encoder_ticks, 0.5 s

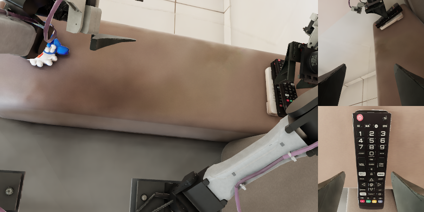R joints -43 129 111 -64 -10 -41, 330 -530 237, 22 3 -97, -2 -100 -3, 72. L joints -19 110 49 79 75 18, 341 -58 368, -8 -99 8, -81 2 -58, 75. Camera 11 15 868, 29 -25 -92, 5 -96 27
1555,3511,3308,1323,1935,1579,72,1832,3301,2610,2952,2903,2248,75

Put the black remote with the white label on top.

1554,3529,3515,1160,1933,1579,72,1832,3301,2610,2952,2903,2248,74
